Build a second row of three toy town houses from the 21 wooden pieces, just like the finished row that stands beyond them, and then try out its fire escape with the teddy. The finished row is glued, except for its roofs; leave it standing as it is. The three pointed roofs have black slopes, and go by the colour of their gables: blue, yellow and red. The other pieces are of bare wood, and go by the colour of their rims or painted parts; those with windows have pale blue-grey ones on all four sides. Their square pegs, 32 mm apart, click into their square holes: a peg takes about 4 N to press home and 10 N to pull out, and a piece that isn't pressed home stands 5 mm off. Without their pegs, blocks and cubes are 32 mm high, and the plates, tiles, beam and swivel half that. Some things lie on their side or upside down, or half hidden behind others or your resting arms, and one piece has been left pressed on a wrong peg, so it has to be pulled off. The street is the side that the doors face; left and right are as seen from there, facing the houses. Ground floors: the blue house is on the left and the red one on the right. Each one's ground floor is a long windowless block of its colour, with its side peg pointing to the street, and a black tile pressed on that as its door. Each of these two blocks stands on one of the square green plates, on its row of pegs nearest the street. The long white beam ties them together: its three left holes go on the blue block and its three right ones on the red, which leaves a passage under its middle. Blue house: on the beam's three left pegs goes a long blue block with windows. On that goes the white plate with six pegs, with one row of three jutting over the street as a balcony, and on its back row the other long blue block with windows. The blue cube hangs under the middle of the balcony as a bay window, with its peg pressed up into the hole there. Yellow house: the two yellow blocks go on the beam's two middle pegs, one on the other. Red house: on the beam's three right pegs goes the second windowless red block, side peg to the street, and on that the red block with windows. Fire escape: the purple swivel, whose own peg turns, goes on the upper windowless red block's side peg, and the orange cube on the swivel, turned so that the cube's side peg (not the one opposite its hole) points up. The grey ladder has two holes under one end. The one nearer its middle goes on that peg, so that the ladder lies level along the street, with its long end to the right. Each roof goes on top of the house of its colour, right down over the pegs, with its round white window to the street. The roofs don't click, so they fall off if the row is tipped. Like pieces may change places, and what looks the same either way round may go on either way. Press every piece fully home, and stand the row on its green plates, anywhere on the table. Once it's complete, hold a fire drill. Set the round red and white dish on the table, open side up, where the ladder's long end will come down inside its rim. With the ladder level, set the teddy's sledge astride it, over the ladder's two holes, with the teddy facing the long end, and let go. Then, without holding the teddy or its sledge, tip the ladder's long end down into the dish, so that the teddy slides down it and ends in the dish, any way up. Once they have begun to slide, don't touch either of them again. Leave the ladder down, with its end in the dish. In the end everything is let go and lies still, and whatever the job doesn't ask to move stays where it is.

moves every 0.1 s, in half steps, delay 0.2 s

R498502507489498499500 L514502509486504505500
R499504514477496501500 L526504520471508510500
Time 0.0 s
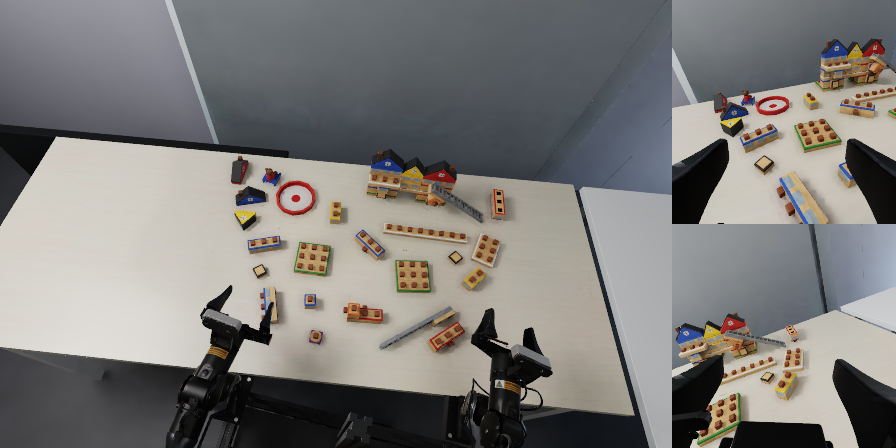C559 R601712315532505595589533468098 L456720331532516593594509467098

R497506524463492501500 L541504528461514513500
R497508530456490499500 L550504533458516513500
R496512535454486496500 L560506538458518513500
R499516538452484494500 L566508541458518516500
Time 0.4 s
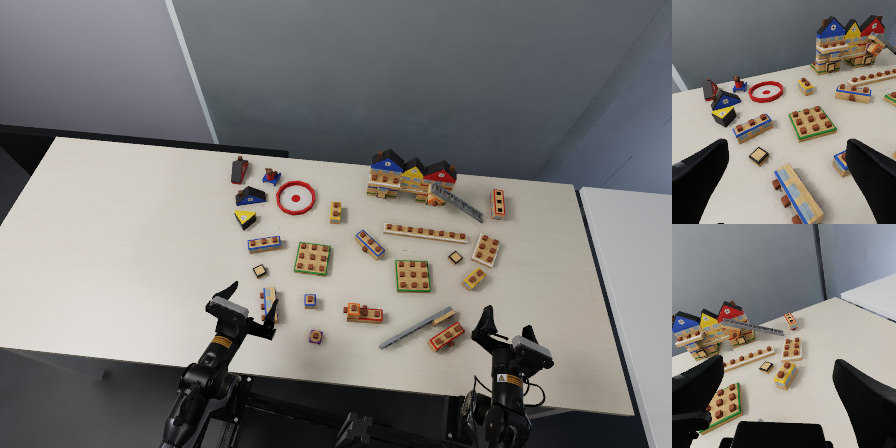C559 R601713318530518594589531466098 L460721334534533588592509462098

R498516540455482492500 L569508545461518516500
R498516540458482492500 L572510548464518516500
R498512531469486495500 L559510539472514511500
R498510531472486495500 L560510541477512510500
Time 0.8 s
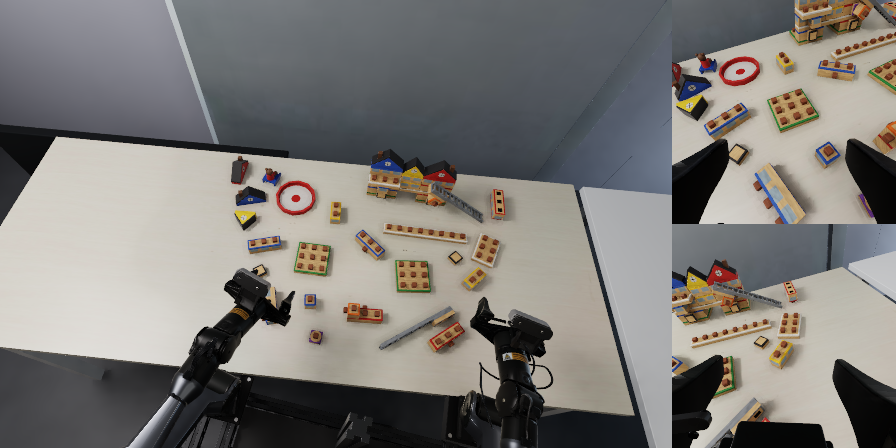C559 R601716323524541588592520466098 L470722341538555574587507451098

R498512531473484494500 L567510542477514510500
R495512534473482494500 L575510549477514510500
R497508524480486496500 L552508532484510506500
R496508525480486496460 L552508532487510506500
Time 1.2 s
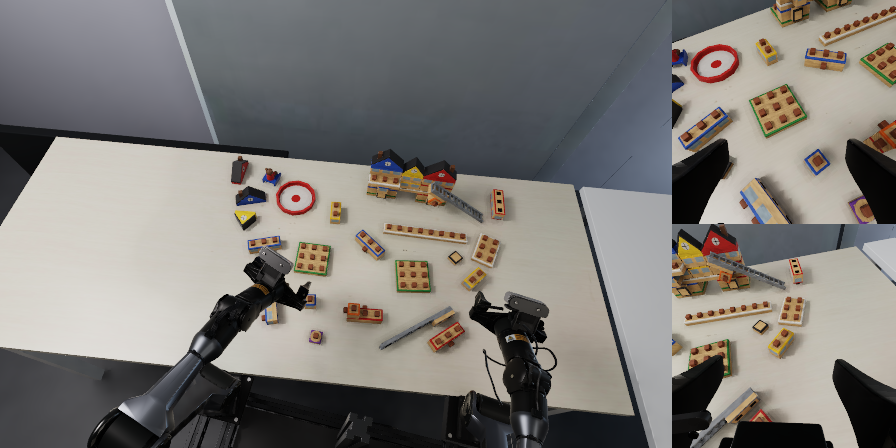C559 R601718328518555582595512470098 L479723348539567563582505444098

R497512530479484494460 L559512536485510508500
R496514535476482494472 L574510547484512509500
R497510527482486495492 L553508533488508505500
R498512528481484493500 L553510533488508505500
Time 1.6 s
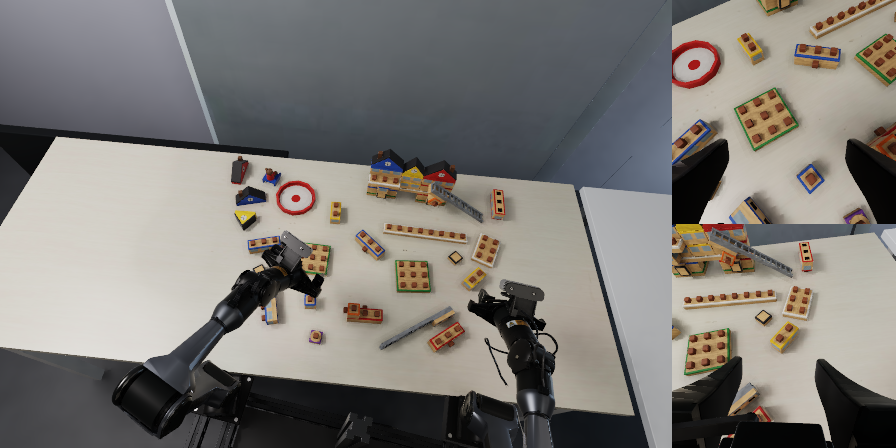C559 R600719333513563576597508476061 L488726355538575554579504439098

R498514531479482492500 L559512536490510506500
R498516537476478491500 L572514546490512506500
R498512528483482493500 L553512533491508505500
R498514528483482493500 L553514533493508504500
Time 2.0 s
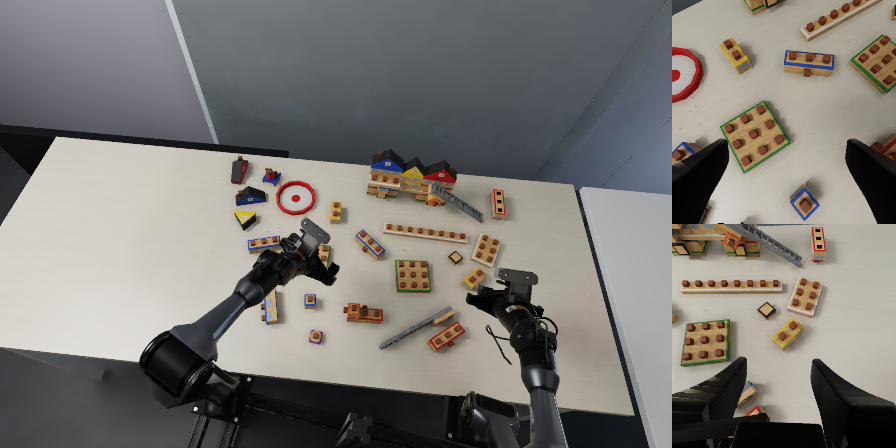C559 R600721337509571570599504484057 L497727361538579548576502435098

R498516534481480493500 L559514536493508504500
R496518541478476493500 L571518544493510504500
R497514530483480493500 L553514530494508502500
R497518530483480493500 L553516530496508504500
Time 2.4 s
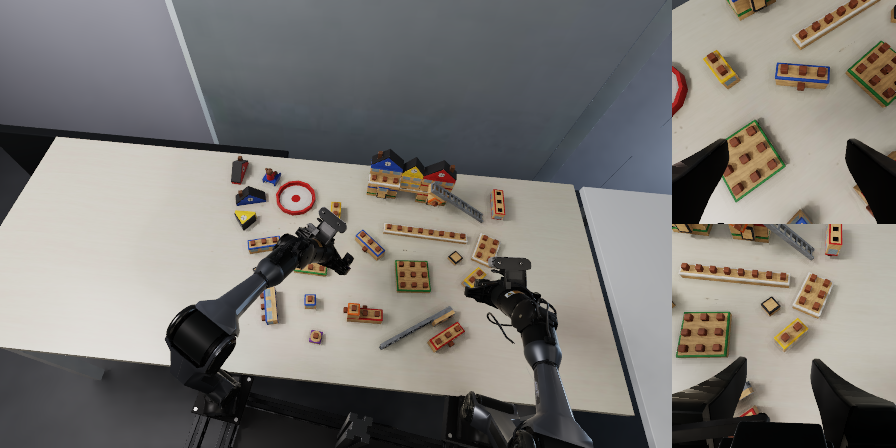C559 R599724344504579562600500494057 L507730370538582542573501432098

R498518534485476492500 L560518535496508504500
R497522542481474490500 L571522544494510502500
R498516531485480492500 L551518530497508503500
R497518532486478493500 L549524529496506504500
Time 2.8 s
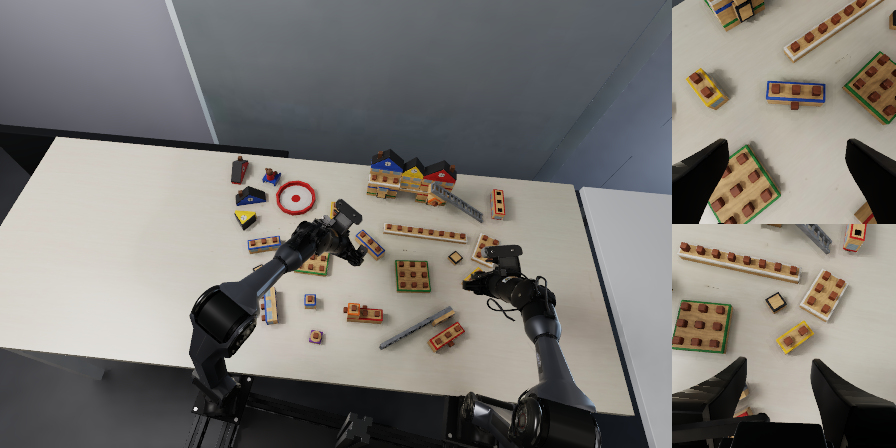C559 R599727348500583556600498504057 L515732375538584539571501430098

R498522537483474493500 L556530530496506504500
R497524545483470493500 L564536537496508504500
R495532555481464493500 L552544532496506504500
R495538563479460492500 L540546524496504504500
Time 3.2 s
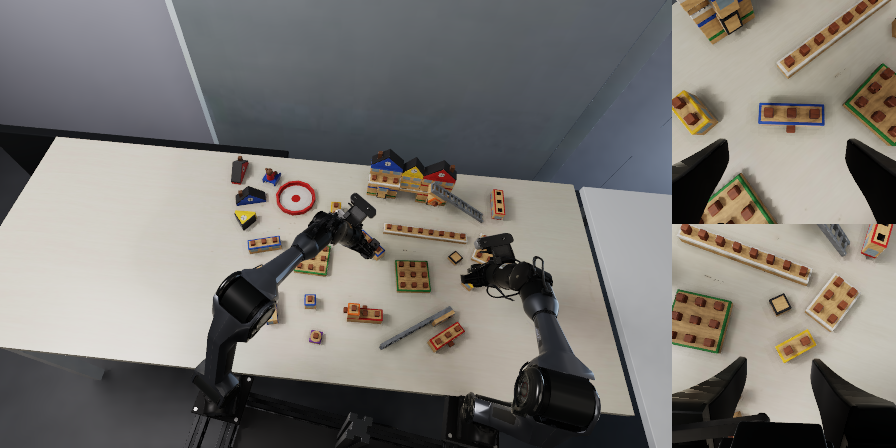C559 R599731355496588548598495518057 L525738382538585536568500427098

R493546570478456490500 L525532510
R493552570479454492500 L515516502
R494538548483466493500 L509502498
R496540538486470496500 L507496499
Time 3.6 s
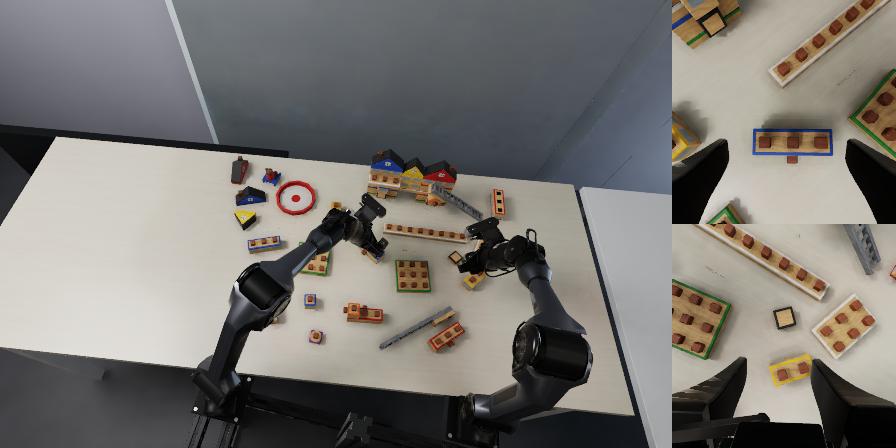C559 R598737367490592537592495539057 L529744385537587533567500426098

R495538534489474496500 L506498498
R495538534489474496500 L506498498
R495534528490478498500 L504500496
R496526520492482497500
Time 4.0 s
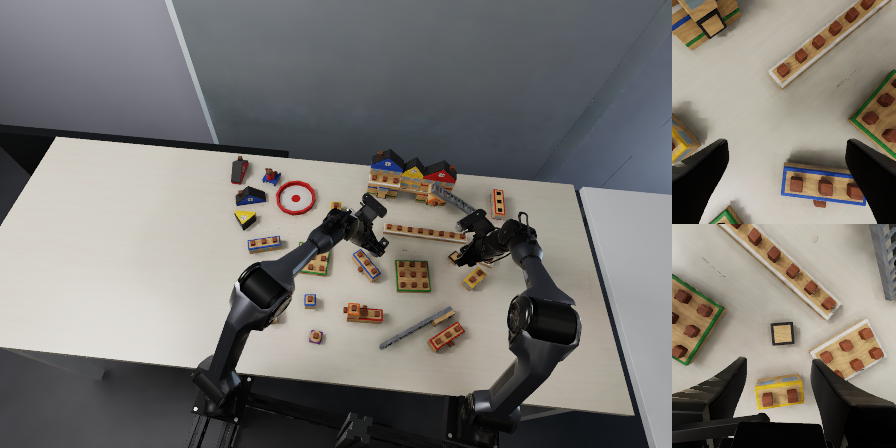C559 R597743373487594530586496550057 L530744385538586534567500426098

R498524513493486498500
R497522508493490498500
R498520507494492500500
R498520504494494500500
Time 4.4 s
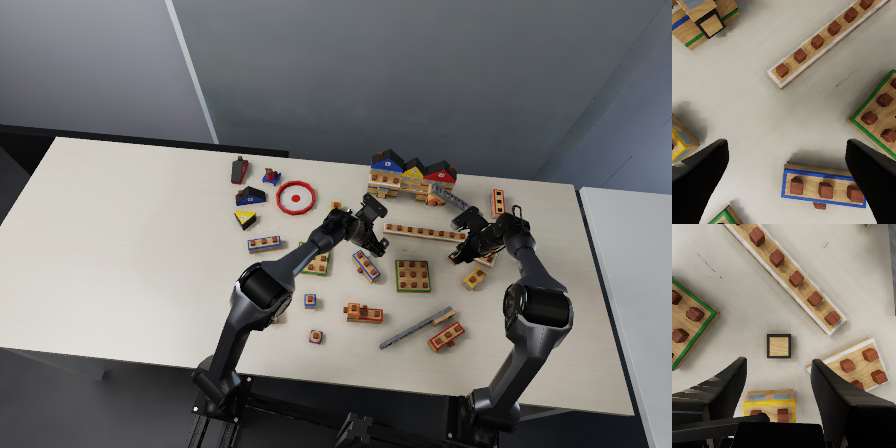C559 R597748377485595526582497557057 L530744385537586533567500426098

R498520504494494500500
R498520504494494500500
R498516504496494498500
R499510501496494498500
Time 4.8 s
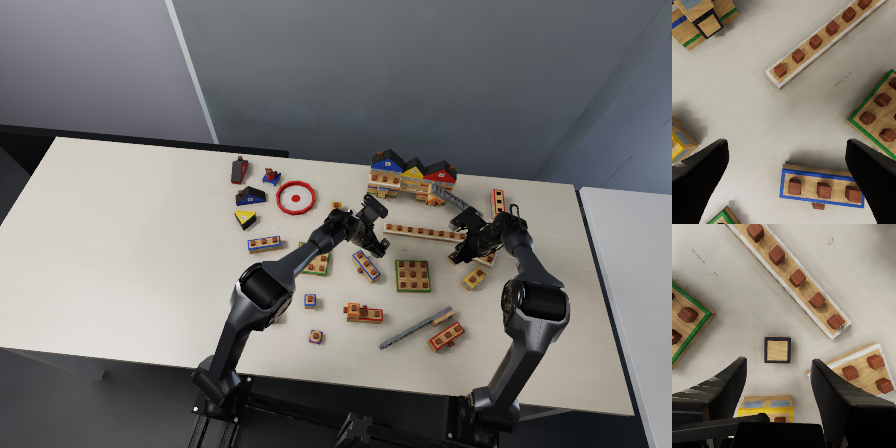C559 R597750378485596524581499558057 L530744385538586533567500425098

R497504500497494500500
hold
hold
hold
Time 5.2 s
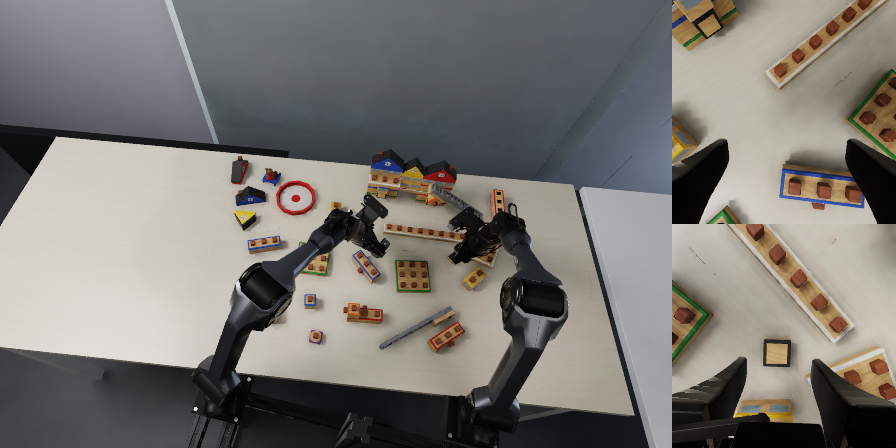C559 R596751378484596523580499560057 L530744385538587533567500425098

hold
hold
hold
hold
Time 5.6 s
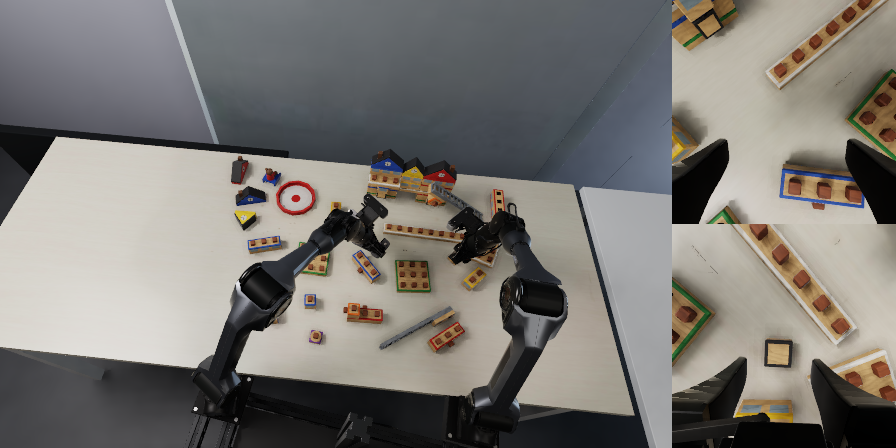C559 R596752378484596522579500561057 L530744385538587533567500425098

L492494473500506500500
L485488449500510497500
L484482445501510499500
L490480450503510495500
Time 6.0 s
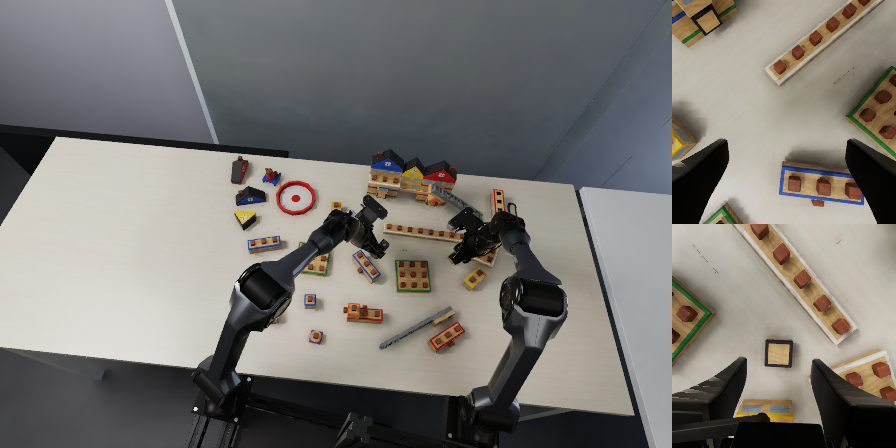C559 R596752378484596522579500561057 L529744383537587532566500425098

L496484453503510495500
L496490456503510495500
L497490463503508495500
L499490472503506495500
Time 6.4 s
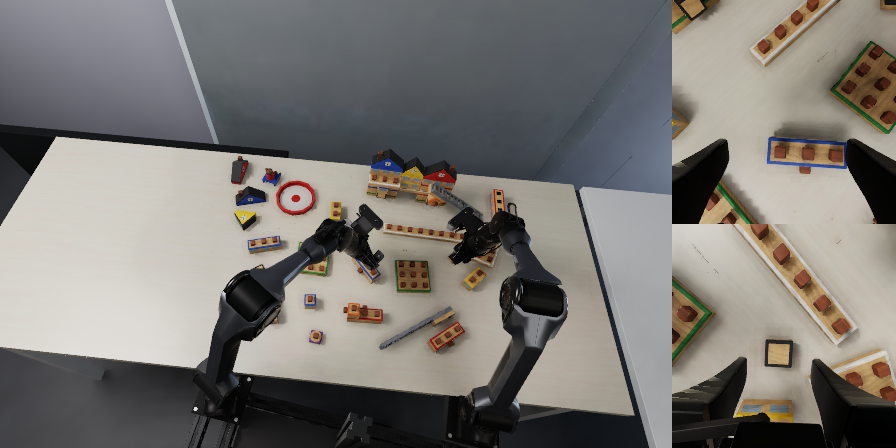C559 R596752378484596522579500561057 L526743374539587530562500421098

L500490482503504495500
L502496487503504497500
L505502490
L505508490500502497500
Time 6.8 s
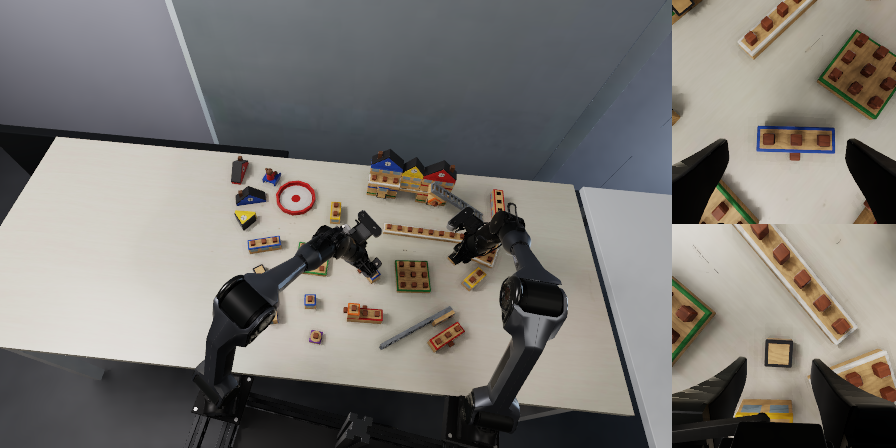C559 R596752378484596522579500561057 L525743370540587529559500420098

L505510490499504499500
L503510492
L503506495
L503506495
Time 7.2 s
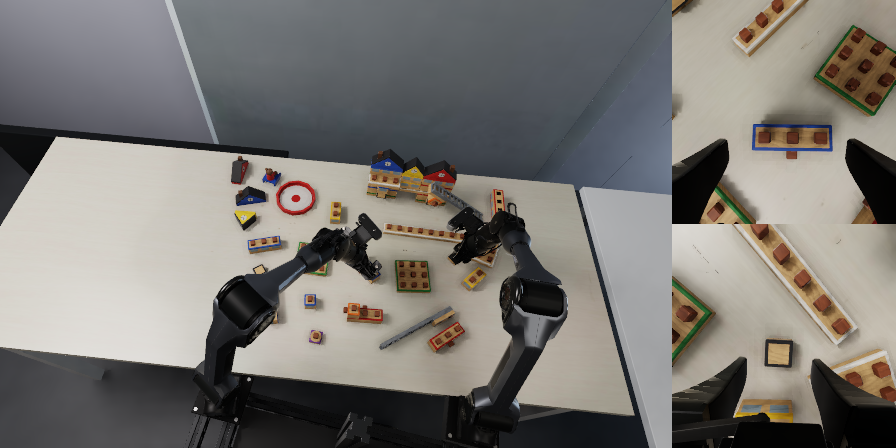C559 R596752378484596522579500561057 L525744369540587529558500419098

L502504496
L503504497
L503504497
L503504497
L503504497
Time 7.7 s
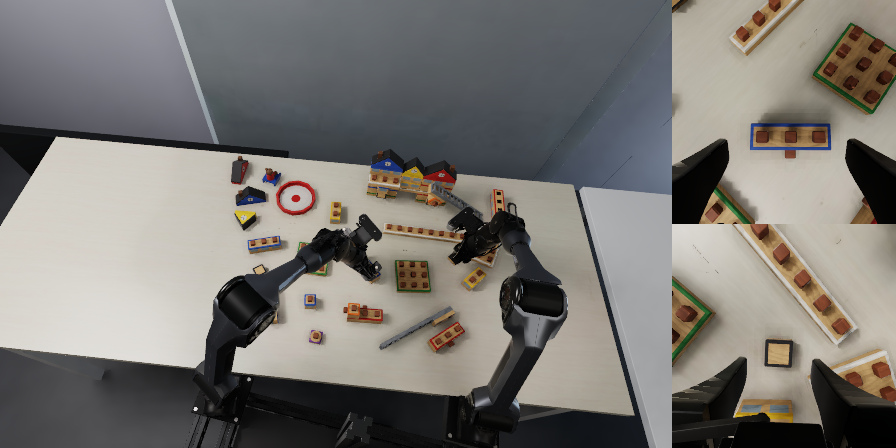C559 R596752378484596522579500561057 L526744369541587528558500418098

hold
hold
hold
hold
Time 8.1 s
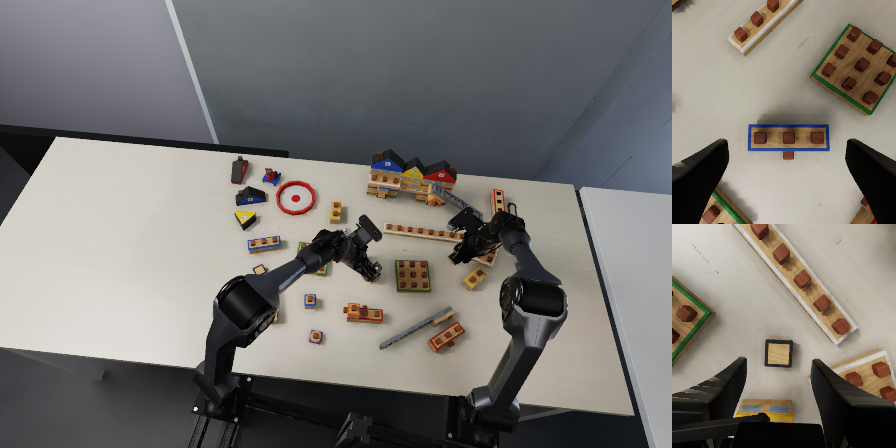C559 R596752378484596522579500561057 L526744368541587528558499418098

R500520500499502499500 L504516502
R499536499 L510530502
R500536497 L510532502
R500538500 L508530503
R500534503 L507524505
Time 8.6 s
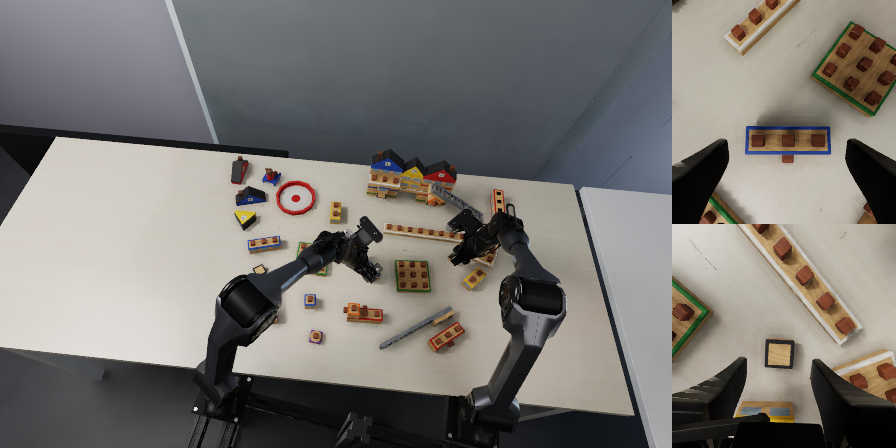C559 R596754378484597520579501561057 L527747369541587528558499418098

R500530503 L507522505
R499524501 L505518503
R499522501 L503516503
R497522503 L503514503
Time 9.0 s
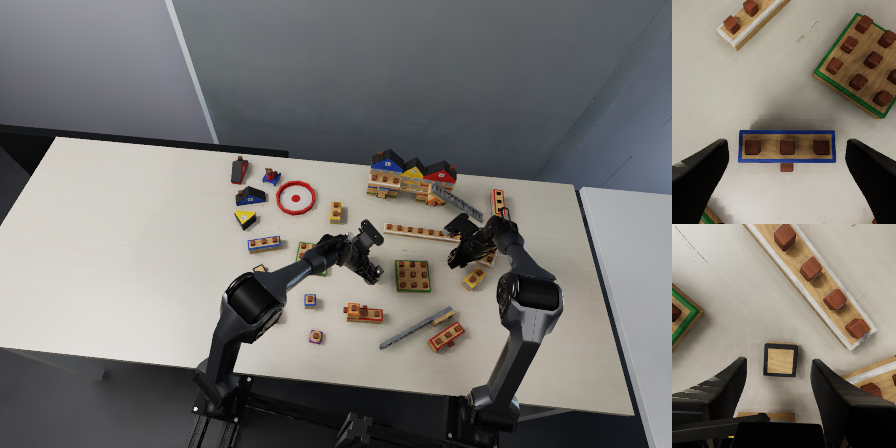C559 R596760378485597519579500561057 L528752369541587528558499418098

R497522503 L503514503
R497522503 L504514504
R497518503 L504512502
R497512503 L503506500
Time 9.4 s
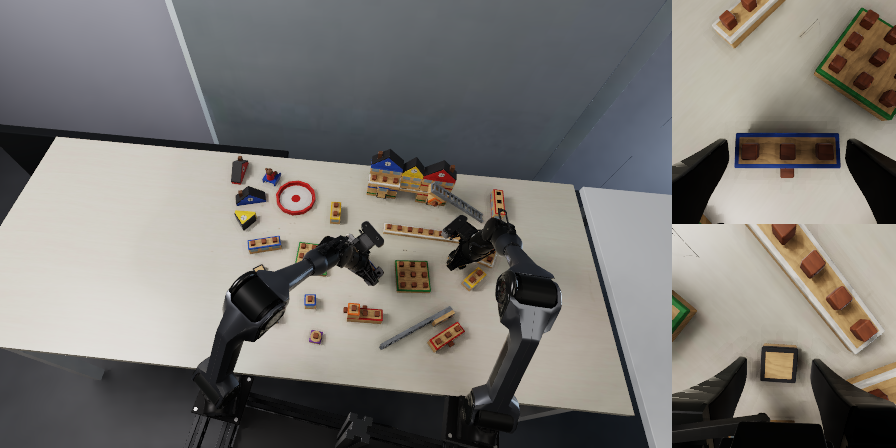C559 R596762378485597520579500561057 L528754370541587528558499418098

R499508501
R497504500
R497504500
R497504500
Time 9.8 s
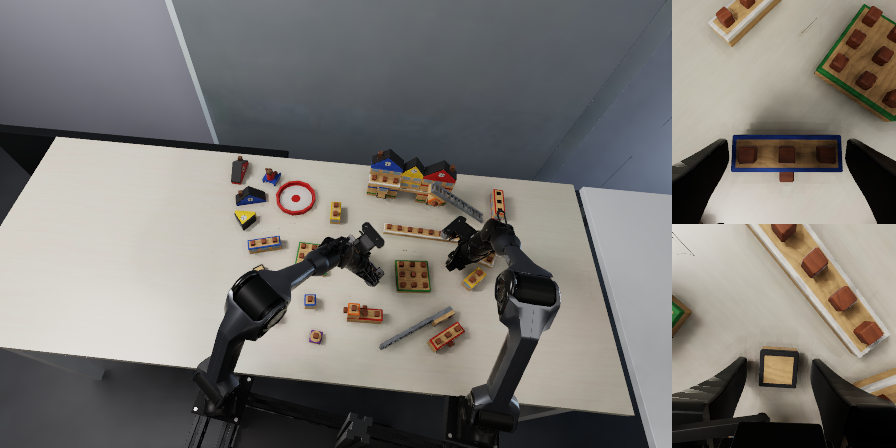C559 R596763378485597519579500562057 L529755370541587528558499418098

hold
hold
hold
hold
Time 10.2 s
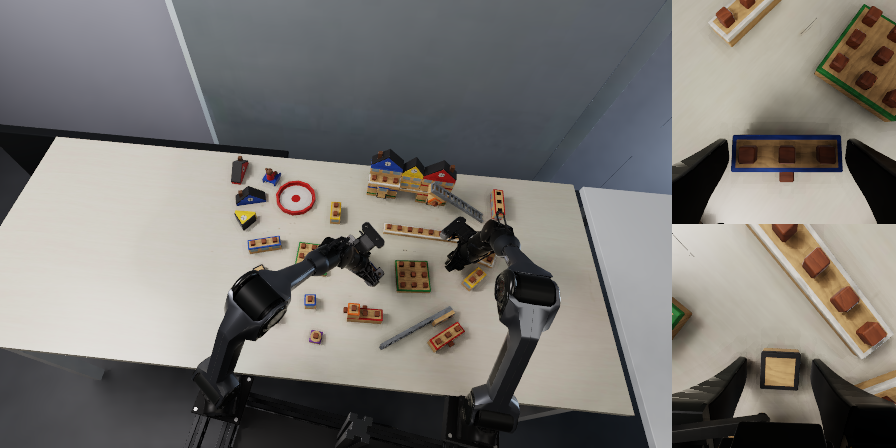C559 R595764378485597520579500561057 L529755370541587528558499418098

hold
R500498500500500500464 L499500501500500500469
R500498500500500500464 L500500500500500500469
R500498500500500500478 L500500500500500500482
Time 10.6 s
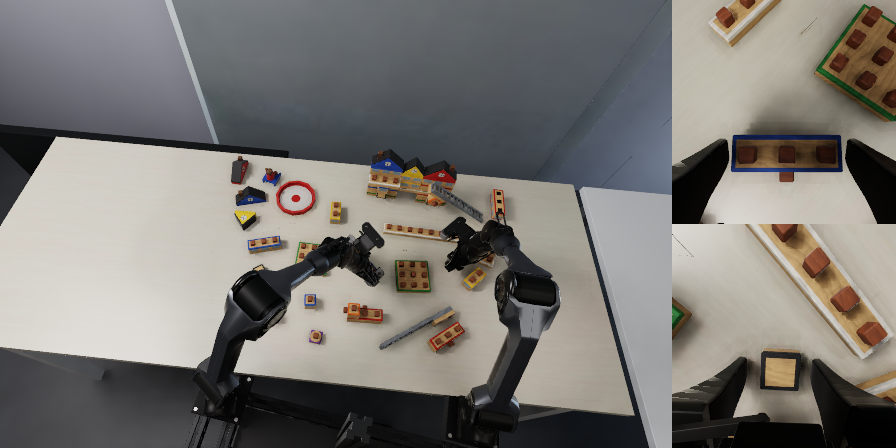C559 R595764378485597520579500561044 L529755370541587528558499418085

R500498500500500500491 L500498500500500500490
R500498500500500500491 L500468503500496494490
R500498500500500500491 L501438504502492490490
L501442501502494490490
R493468498507500499490 L505432506497484484490
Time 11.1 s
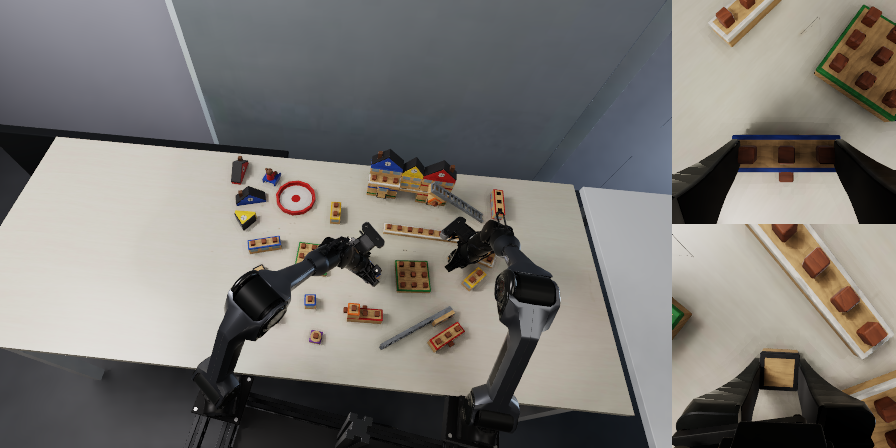C559 R595764378485597520579500561031 L529753369542586528558499419077

R486436493514500498490 L505428512491476478490
R472418490527500497490 L505428514485468474490
R460414488536500498490 L503430516485468474490
R462436491533500498490 L501444513487474479490
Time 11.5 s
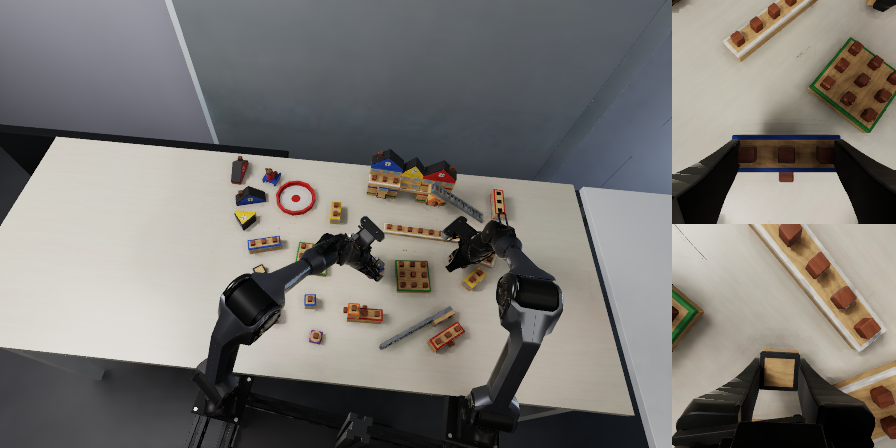C559 R594757376485596525579496561031 L530745370546583530566490425077

R458442489536498498490 L501448513484474479490
R453440486539498495490 L502446514483472478490
R464450489531498496490 L502452511486478481490
R459448490536498495490 L502450511484476479490
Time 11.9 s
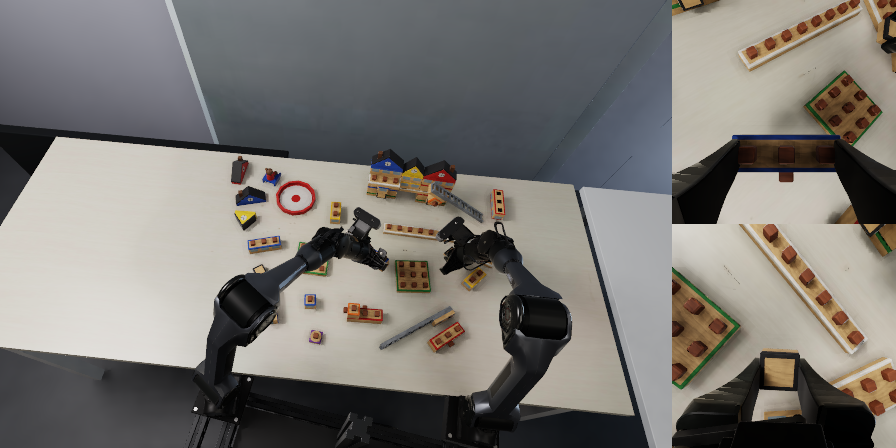C559 R586747373486589542579484560031 L531739372550581530574477437077

R451446487540496494490 L503448513483474478490
R464456492533498495490 L501454513486478481490
R458452492534496494490 L501452513483478481490
R453448489537496494490 L501450513481476479490
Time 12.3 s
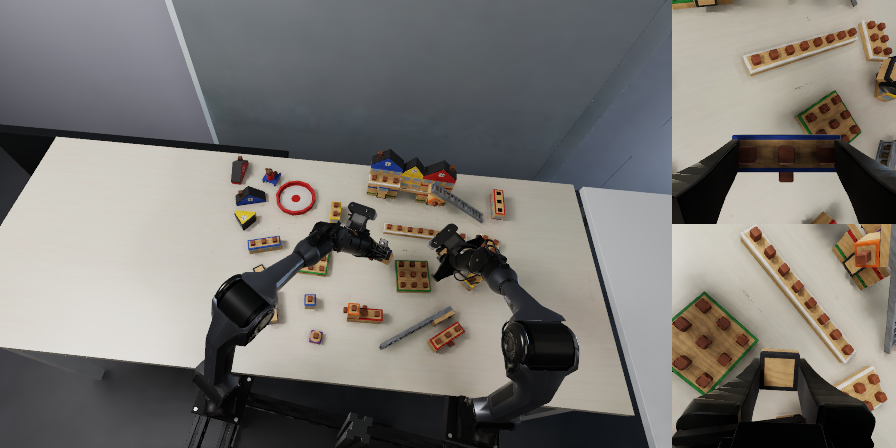C559 R578740370487580558576471558031 L532734373554579529579464450077

R465458491530498495490 L501458510485480484490
R458454489534496496490 L502456511483478481490
R451450487539496495490 L502452511480476478490
R462458491531496496490 L501458510484482482490
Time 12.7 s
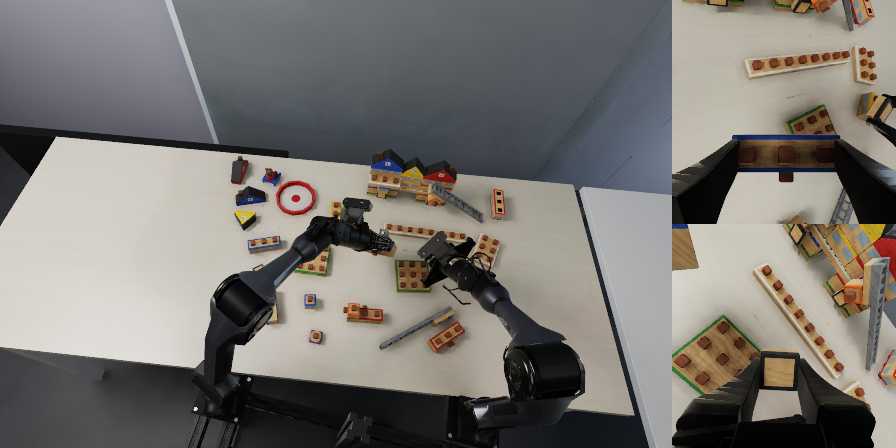C559 R572735368487572568573460555031 L532730374557577529580455461077

R458454492534496496490 L501458513481480482490
R450448488538494498490 L502456511480478480490
R459456490533496498490 L501462510483482483490
R455452492534496496490 L501466510481480482490
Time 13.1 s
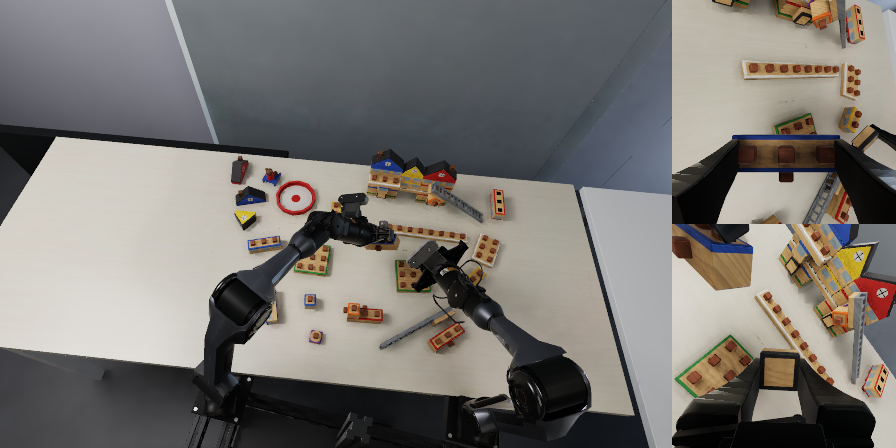C559 R563728365486557581570448549031 L533724376561574528579443476077

R448450490537496497490 L501464513477480480490
R457456490531496496490 L501468513481482482490
R454452493534498496490 L502468511478482482490
R447450494537500494490 L502470511477482483490
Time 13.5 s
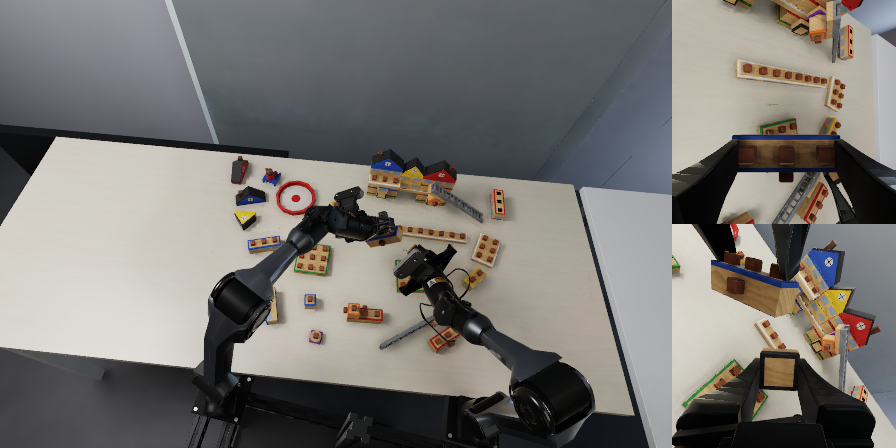C559 R555723363483545588567440544031 L534721377565571527575435490077

R454456496533500495490 L501472510480484483490
R459468505529506493490 L501472510480484483490
R462474512526508493490 L501474510482486486490
R462474518526508493490 L501474510482488486490
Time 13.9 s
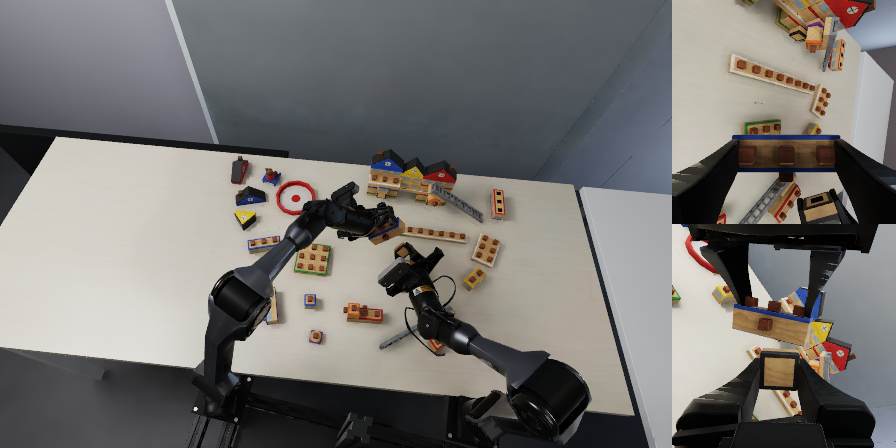C559 R546716362482529594565431534031 L535717379568568526570429505077

R468474518523508496490 L499478508485490489490
R479478513516506497490 L498482507489494491490
R489486518511506498490 L497488505493496495490
R494492521507504499490 L497490503
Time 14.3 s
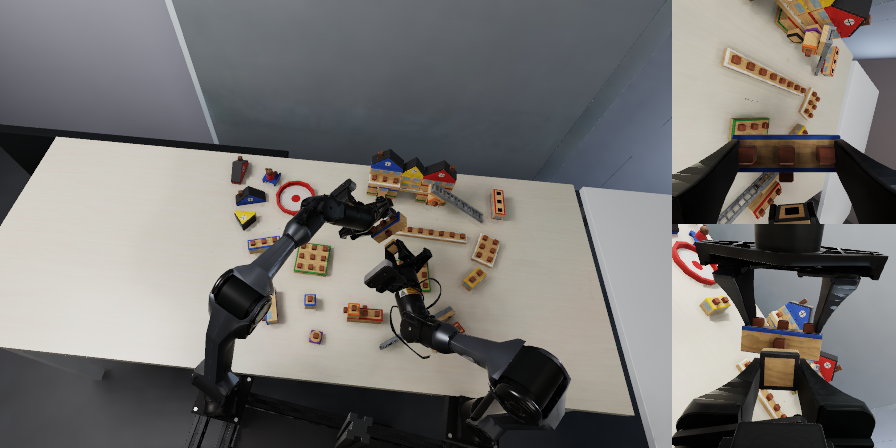C559 R540714363486519597562425524031 L536714380571566525565425515077

R497496524506504500490 L497492503
R498496525506504500490 L497492503
R500494527506504500490 L497492503
R500492527506504500490 L497492503
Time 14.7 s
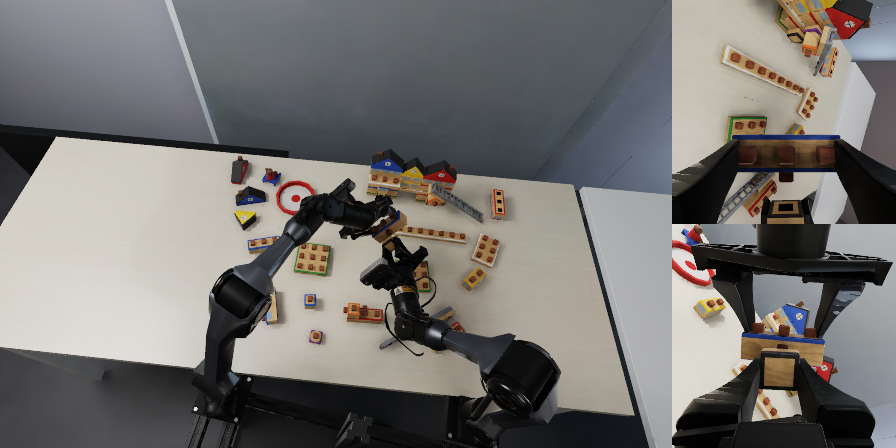C559 R539714365488517598562424521031 L536714380571566524563425518077

R499492523507504502490 L497494503
R499492517506502500490
R499490511
R499490508
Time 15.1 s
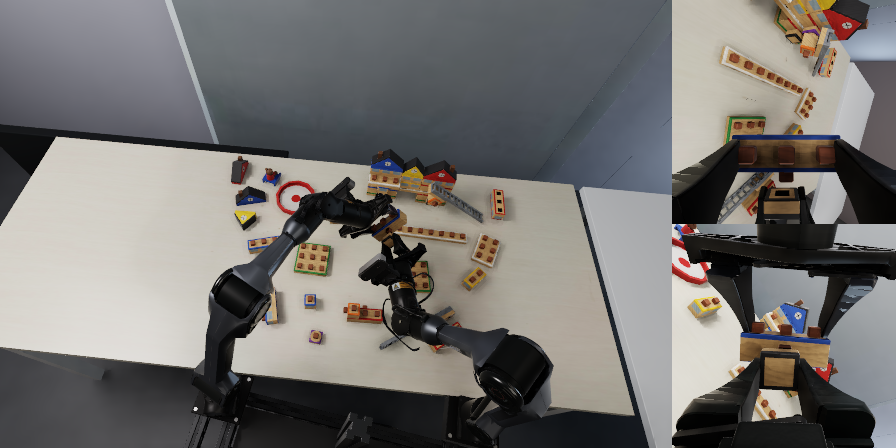C559 R539715368490517598562424519031 L535713380572566524563425518077

R499490508
R499490508
R501492507
R501494504
hold
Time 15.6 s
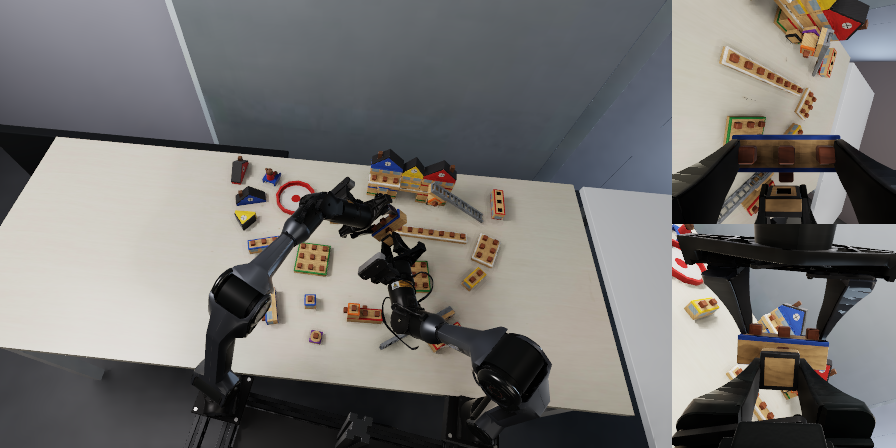C559 R539714369490515598562423518031 L535713380572566524563425518077

hold
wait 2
R498500504503502503490
R495502510
R496502514
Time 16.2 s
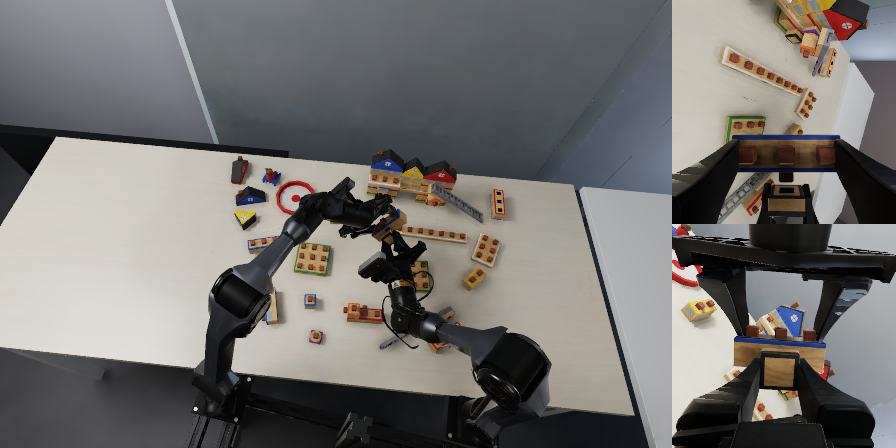C559 R539713369490515598562424517031 L535713380572566524563425518077

R499504514
R501504513
R501504507
hold
